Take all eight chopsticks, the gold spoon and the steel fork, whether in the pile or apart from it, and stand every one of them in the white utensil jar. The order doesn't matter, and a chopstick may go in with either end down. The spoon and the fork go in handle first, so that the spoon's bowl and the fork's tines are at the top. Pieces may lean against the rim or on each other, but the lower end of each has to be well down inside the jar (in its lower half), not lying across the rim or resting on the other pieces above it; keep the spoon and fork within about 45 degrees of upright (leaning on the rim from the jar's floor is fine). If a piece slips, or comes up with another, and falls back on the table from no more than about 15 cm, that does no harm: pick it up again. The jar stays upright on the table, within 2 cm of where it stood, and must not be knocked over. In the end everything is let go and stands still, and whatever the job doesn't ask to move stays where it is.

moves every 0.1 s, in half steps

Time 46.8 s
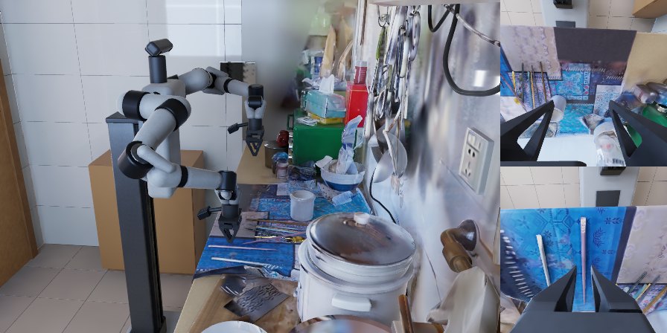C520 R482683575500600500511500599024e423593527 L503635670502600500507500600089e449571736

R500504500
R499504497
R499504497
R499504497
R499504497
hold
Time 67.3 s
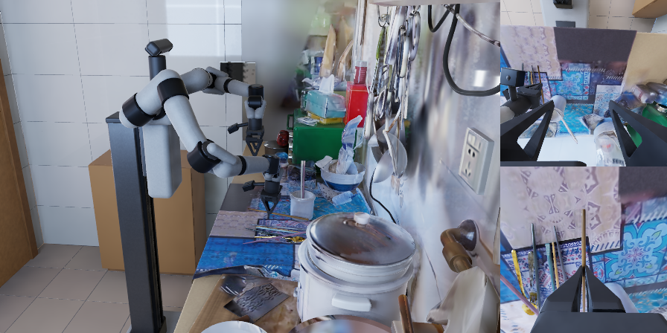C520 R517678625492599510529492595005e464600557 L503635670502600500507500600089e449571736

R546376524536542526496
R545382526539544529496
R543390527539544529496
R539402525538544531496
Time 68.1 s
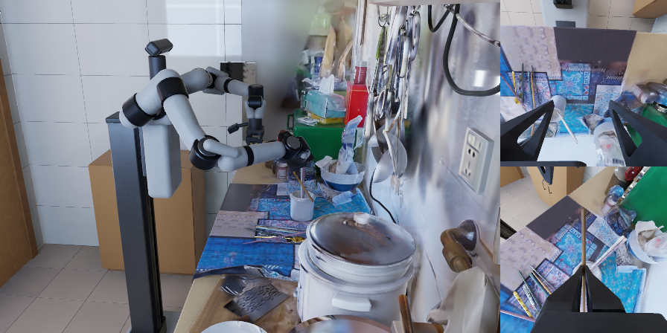C520 R537638634484568572587476542005e465597554 L503635670502600500507500600089e449571736

R538430536543542531496
R538438536543542531496
R537442539544542529496
R530456534539536525496
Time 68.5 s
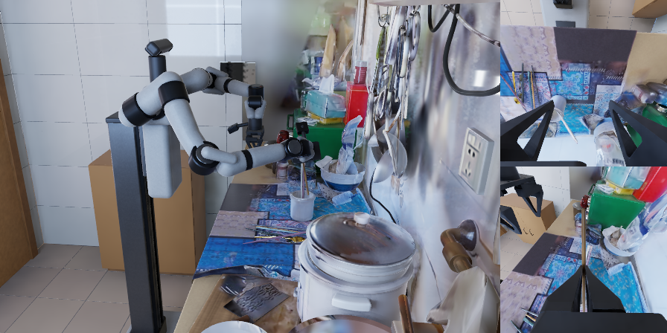C520 R547627639499542591599490506005e464602556 L503635670502600500507500600089e449571736

R525468532533530520496
R514488522523520513496
R506504516516510508496
R502530505509502504496
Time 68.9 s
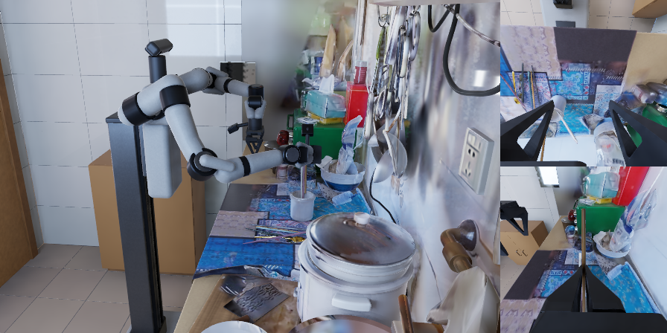C520 R550627642509531595600498491005e463608558 L503635670502600500507500600089e449571736

R500550500505500503496
R496564494
R495562496
R496550498
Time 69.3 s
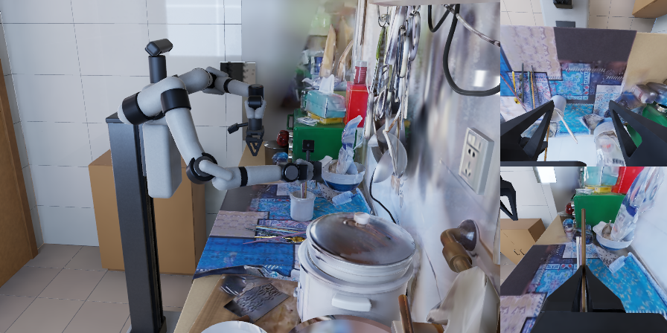C520 R551643639510530595599500490005e461612561 L503635670502600500507500600089e449571736

R497538501
R497518505
R499506506
R498494508
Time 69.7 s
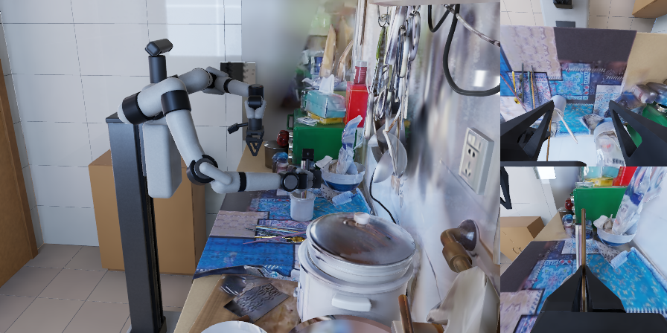C520 R551649638510530595599501490005e461614564 L503635670502600500507500600089e449571736

R498488508
R498488508
R499488506
R499488506
R497488505
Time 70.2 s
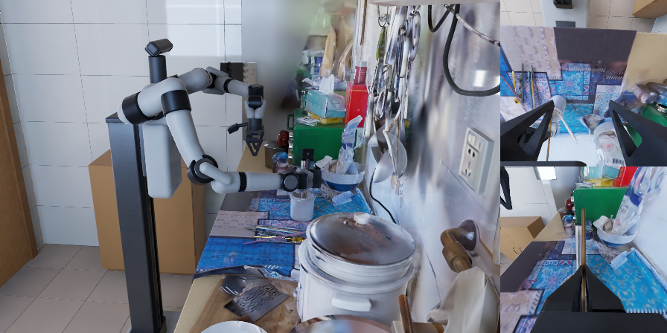C520 R551648638509529595600500490005e461614564 L503635670502600500507500600089e449571736

R497490505
R498492504
R498494504
R499496502
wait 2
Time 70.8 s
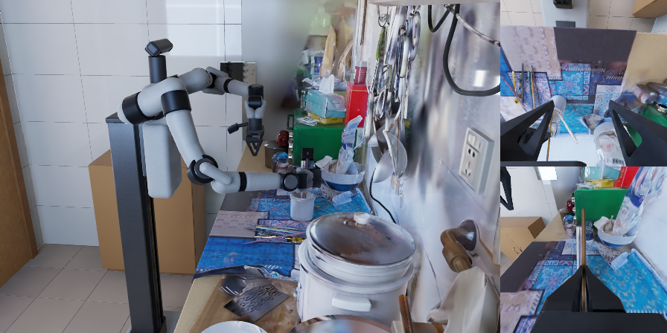C520 R551648639509529595600500491005e461614564 L503635670502600500507500600089e449571736

R499498502501500498522
R499500502501500498522
R496504494494494495516
R495508487486486491500
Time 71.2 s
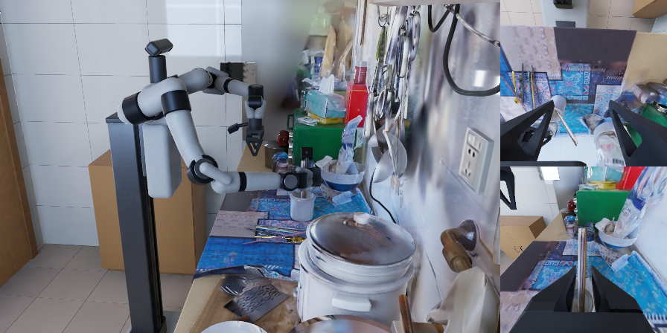C520 R550648639506530595600497494025e462614564 L503635670502600500507500600089e449571736

R481518474474470481500
R474526461462460473500
R464536454455454468500
R457546451454452467500
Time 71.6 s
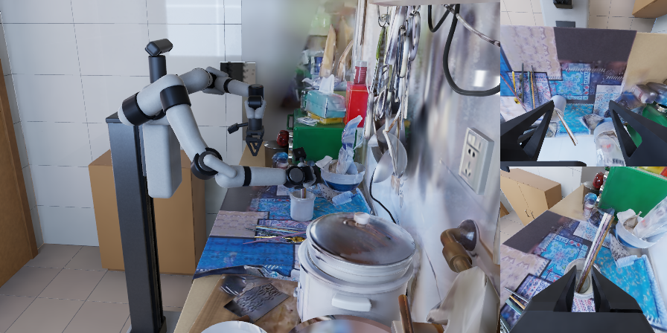C520 R544652632489554584594479526025e465608562 L503635670502600500507500600089e449571736

R450554450454452467494
R450556450454452467494
R448558451452452466500
R448552456454450467500
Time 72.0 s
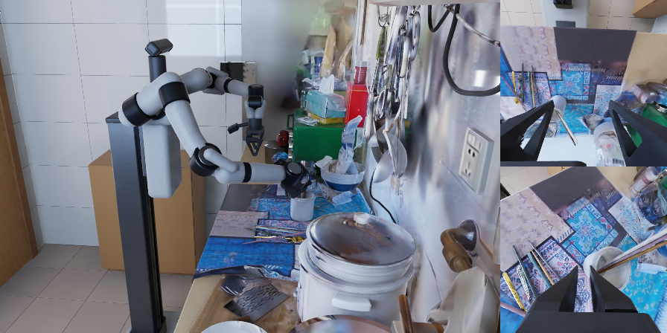C520 R532664623479581554572474565019e465603558 L503635670502600500507500600089e449571736

R453548458454450465500
R459550456454452465500
R462544462456452466500
R466540464456452466500
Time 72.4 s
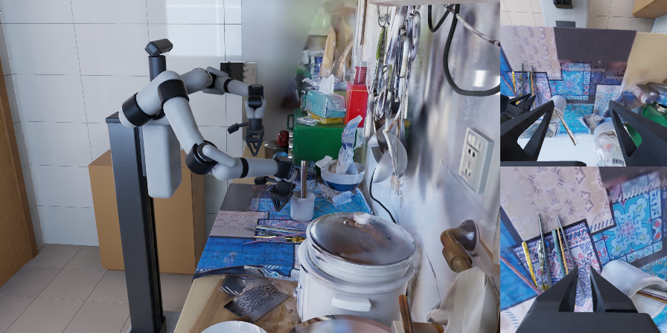C520 R523675616488598518538487592019e463601555 L503635670502600500507500600089e449571736

R477536474465458470500
R485534480472466476500
R495532487484482488500
R497530496495494496500
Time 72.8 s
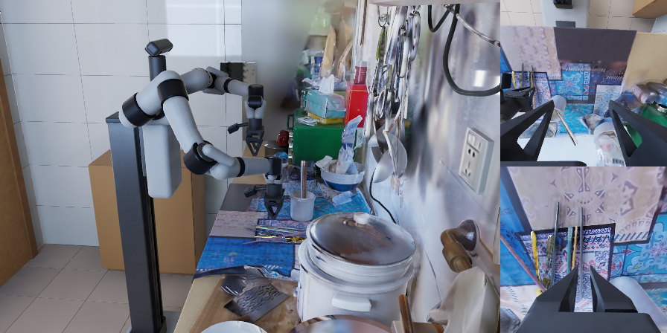C520 R520681613500600500517500599019e462600554 L503635670502600500507500600089e449571736

R504520497
R499512497
R501504498
hold
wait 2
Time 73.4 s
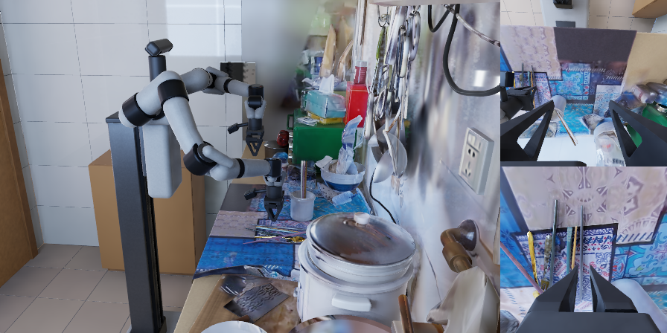C520 R520683613500600500517500599019e462601554 L503635670502600500507500600089e449571736

hold
hold
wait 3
R501512498499504502500
R501524494499508502500
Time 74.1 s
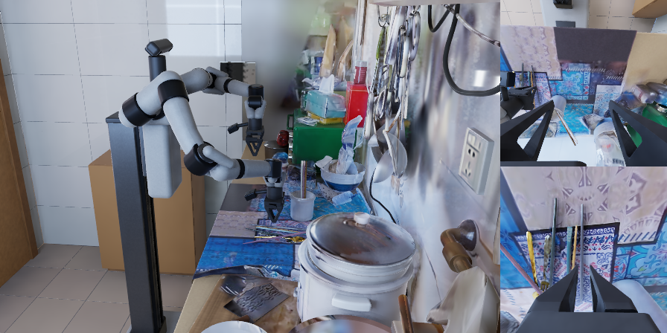C520 R520685613500600500518500598019e462602555 L503635670502600500507500600089e449571736

R500526496
R501522498
R504514502
R501510503
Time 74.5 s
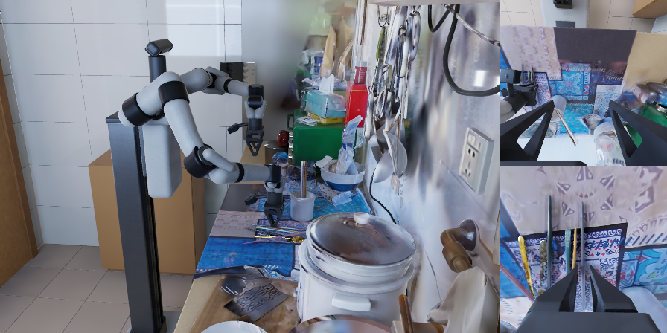C520 R520689612500600500520501598019e462604556 L503635670502600500507500600089e449571736

R502506501
R502506501
hold
hold
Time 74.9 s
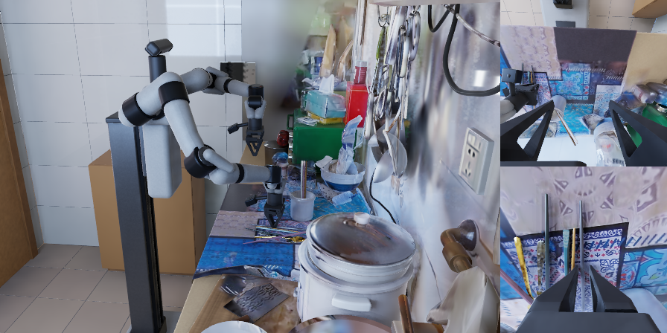C520 R520690612500600500520500598019e462604557 L503635670502600500507500600089e449571736

R500502500
R500504500
R498504499500500500481
R498504499500500500481
R497504501500500500494
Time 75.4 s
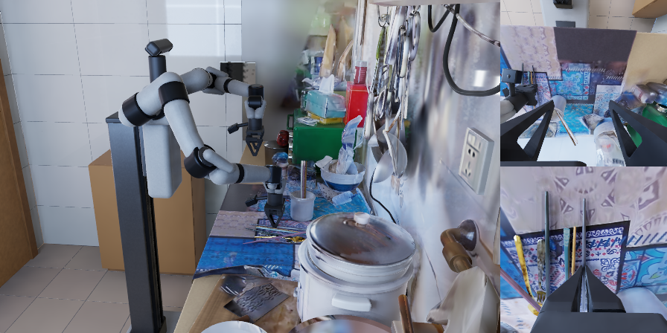C520 R521690612500600500520500598005e462604557 L503635670502600500507500600089e449571736

R498498499
R496498498
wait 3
R498486499
R500472500
R508440506508510506496
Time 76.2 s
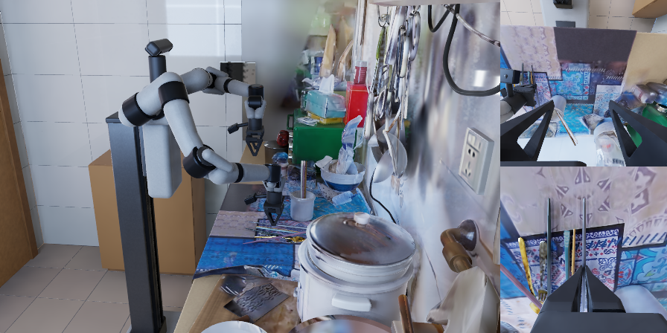C520 R519687613498600502522498598005e461603555 L503635670502600500507500600089e449571736

R518412513516518512496
R536390521526532519496
R545378527535542525496
R542384533538544527496
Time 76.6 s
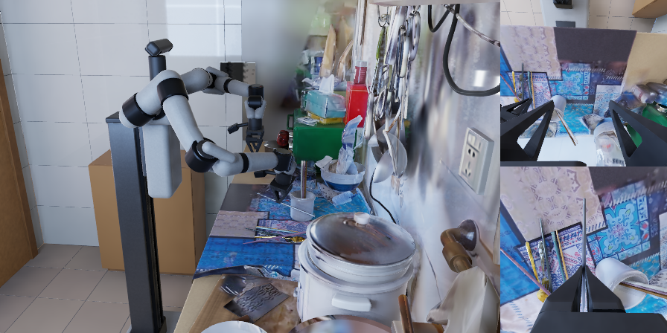C520 R525664620486595527546482587005e463598553 L503635670502600500507500600089e449571736

R538396531537544529496
R537406530537544530496
R536410532538544531496
R538414536540544532496e507488499
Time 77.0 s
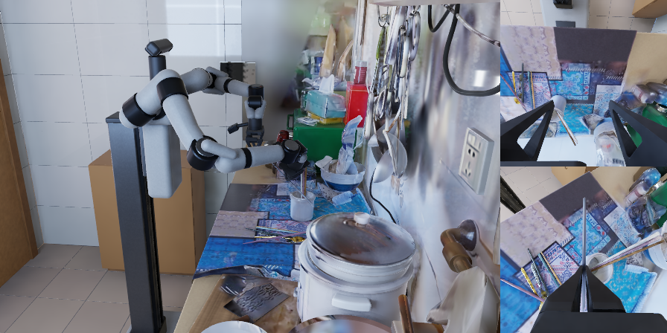C520 R533645627480579558576475559005e464596552 L503635670502600500507500600089e449571736

R538418542541544530496e504492500
R540426541540544528496
R538428542542544528496
R537442544542544528496
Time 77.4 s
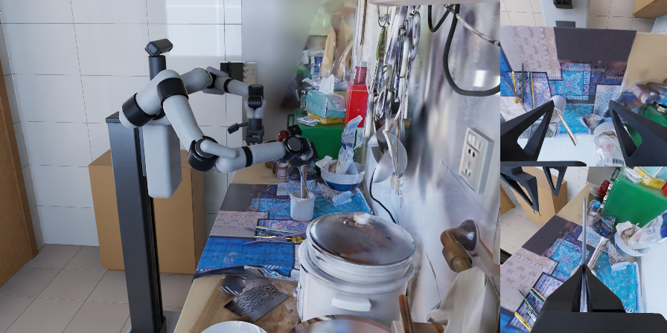C520 R542630634490554583596482523005e464598553 L503635670502600500507500600089e449571736

R533452547542542528496
R527466541536536526496
R523474535532530522496
R516494523522520515496
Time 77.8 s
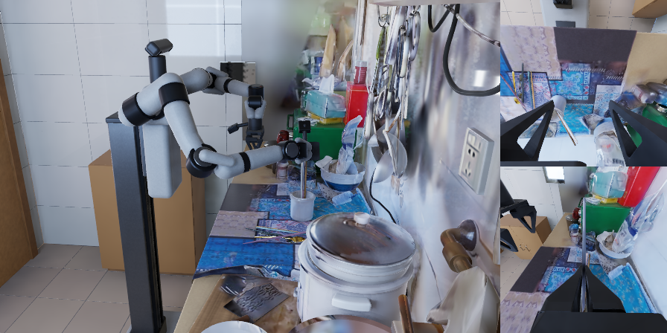C520 R548625641506533594600497495005e462604555 L503635670502600500507500600089e449571736

R509512513514512509496
R504538502507506503496
R502556492
R500570487
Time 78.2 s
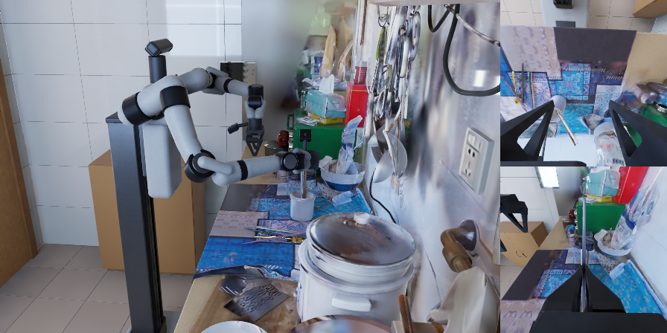C520 R549633641510529595600499490005e461609557 L503635670502600500507500600089e449571736

R496570489
R496556494
R497546496
R501526498
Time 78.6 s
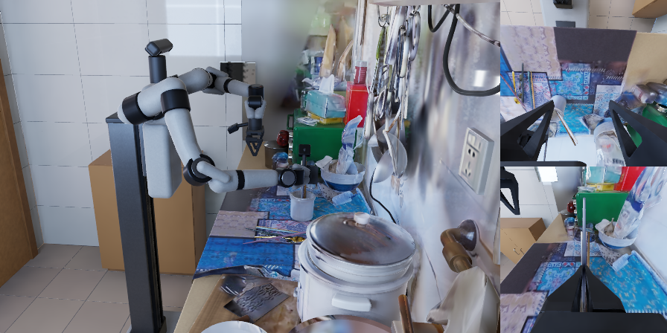C520 R548645639510529595599500490005e460613560 L503635670502600500507500600089e449571736

R500514500
hold
hold
R501496503
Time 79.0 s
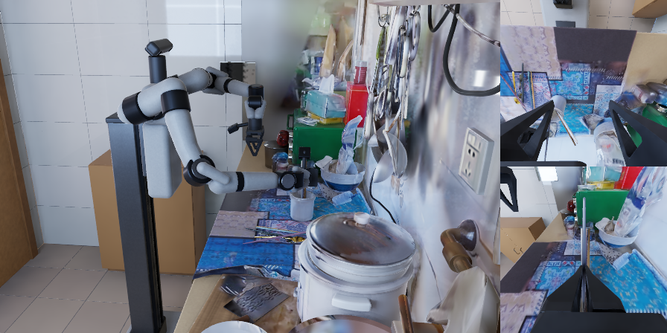C520 R548647638510529595600500490005e459613560 L503635670502600500507500600089e449571736

R501496503
hold
hold
hold
R500500500500500500522
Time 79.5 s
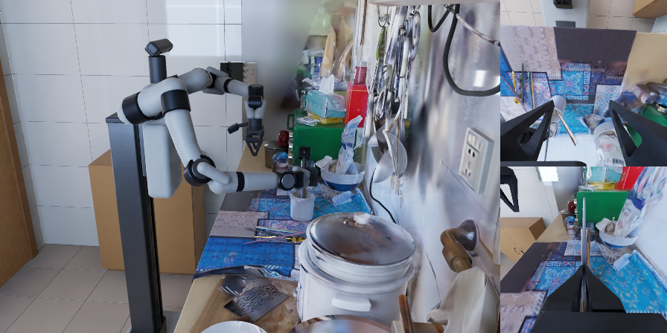C520 R548647639509528596600500491007e459613560 L503635670502600500507500600089e449571736

R500500500500500500522
R498502490496508505516
R498506481491516509500
R492516450481532517500
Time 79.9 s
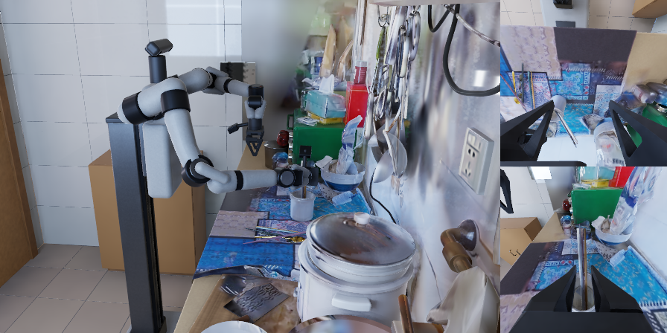C520 R549646636517533593598503481025e457612557 L503635670502600500507500600089e449571736

R482532430472546527500
R477546408469552529500
R473556397466554530500
R469562397466554530500
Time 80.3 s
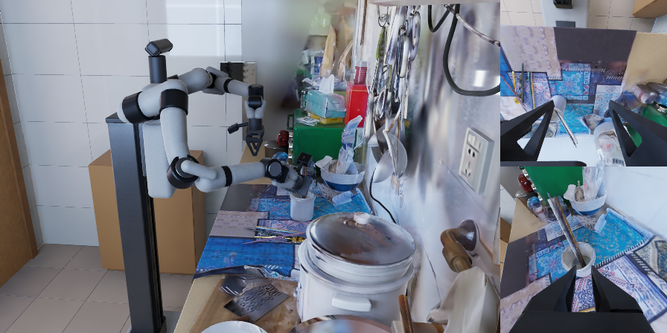C520 R546655618539557572582513445025e449609546 L503635670502600500507500600089e449571736

R468558399469554529500
R471558402469556529500
R474556404466556530500
R472552423470552530500
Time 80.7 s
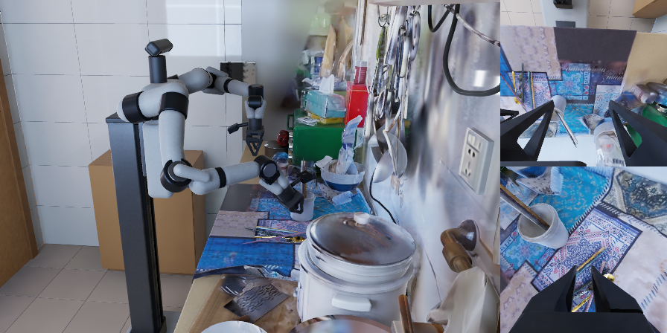C520 R541666596548580536550510414025e445613546 L503635670502600500507500600089e449571736

R475546440473552529500
R480546458477544525500e500582584
R481546475481536522500e493600623
R484544501491518514500
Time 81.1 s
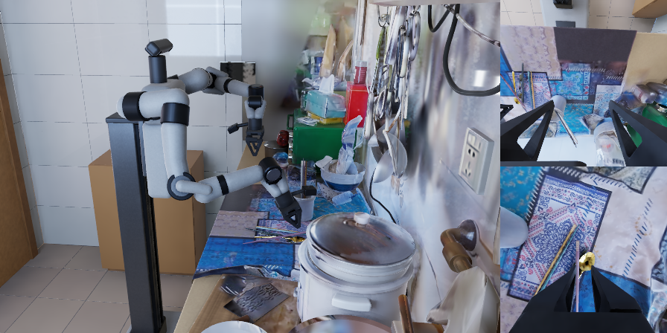C520 R538675585541591508521499402025e445626560 L503635670502600500507500600089e449571736

R489536524502504505500
R497518507
R497506501e496508509
Re496508509
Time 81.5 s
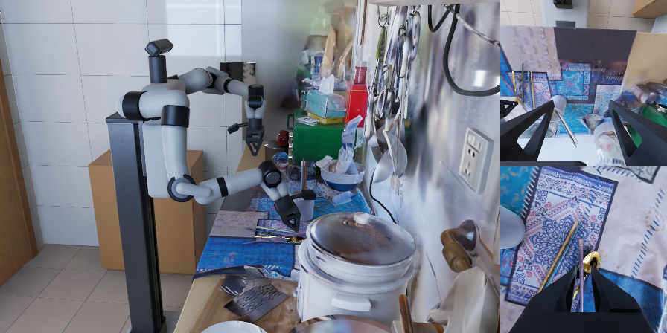C520 R538678587541591507520499402025e445629564 L503635670502600500507500600089e449571736

R496502505
R498498504
hold
hold
hold
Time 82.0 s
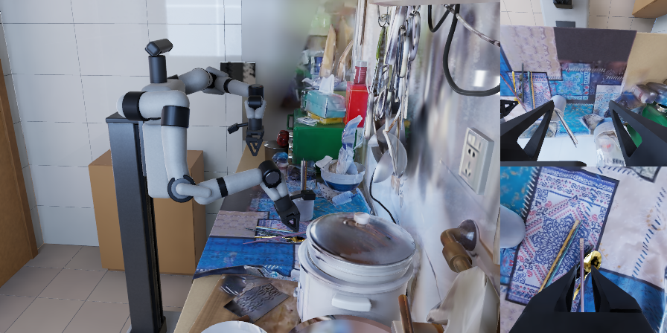C520 R538678587540591508520500402025e445629565 L503635670502600500507500600089e449571736

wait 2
R515502509502500501494
R531506514502500501494
R532510511
R524512511e515502525
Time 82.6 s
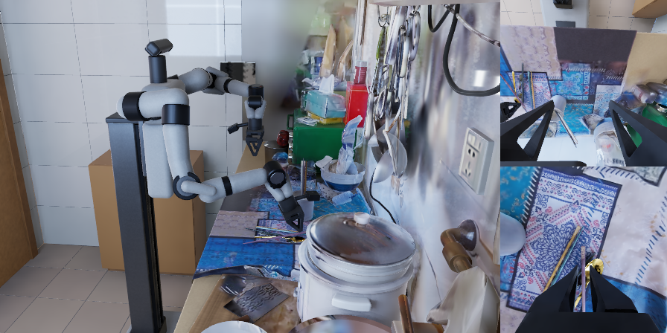C520 R542679588540591508520500402019e448628567 L503635670502600500507500600089e449571736

R511518505e504510524
R500522509
R496524498
R499520497
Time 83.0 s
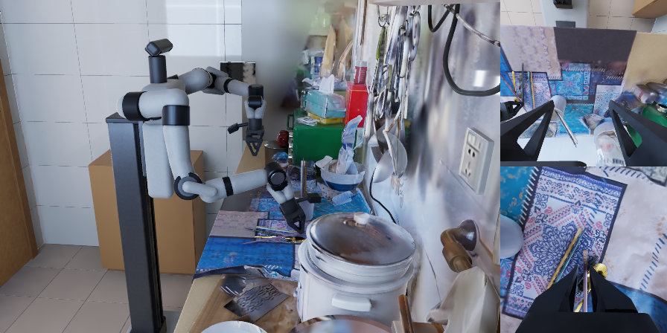C520 R543682590540591509520500402019e449629569 L503635670502600500507500600089e449571736

R501512498
R501508498e496508514
R501508498500500500481e496510514
R496508505502500501481
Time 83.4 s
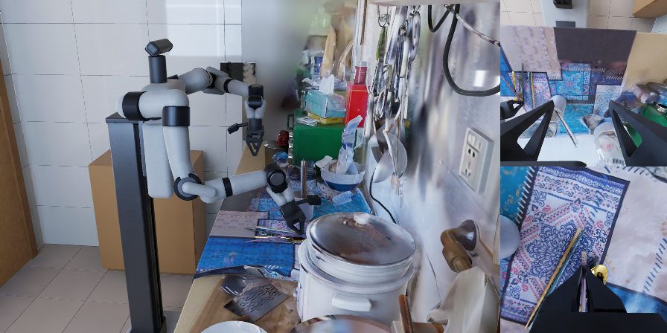C520 R543684590540591509521500402006e448630571 L503635670502600500507500600089e449571736

R500502500500500500494
R501500498500500500495
R501500498500500500495
hold
R501486498
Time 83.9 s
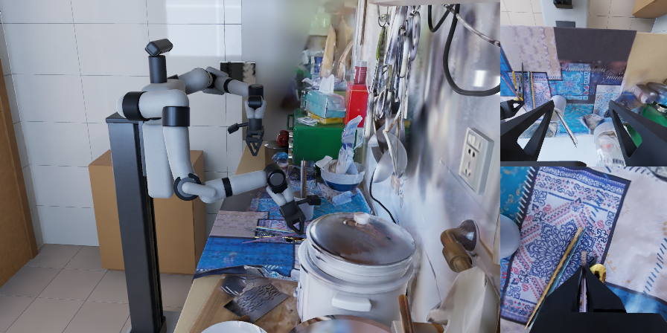C520 R543684590539592509521501402006e448630571 L503635670502600500507500600089e449571736

R500470500
R506434520509490491495
R508406539517482483495
R509386553524470476495
